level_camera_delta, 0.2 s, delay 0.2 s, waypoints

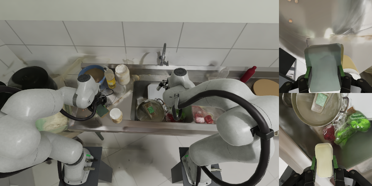R 205 1000 538, 1 100 0, 56 0 83, 35. L -297 1004 495, 2 100 -4, 74 1 67, 56. Camera 1129, -2 85 53, 100 2 0

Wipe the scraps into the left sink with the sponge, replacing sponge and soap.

R501500500500500500465 L433509504505510503460
